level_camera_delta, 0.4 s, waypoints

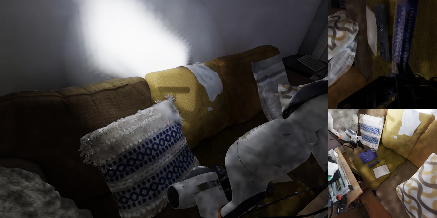R 341 748 529, 78 43 46, -38 90 -20, 6. Camera 999, 4 56 82, 100 -8 0

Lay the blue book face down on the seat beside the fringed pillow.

R504520493502504493494
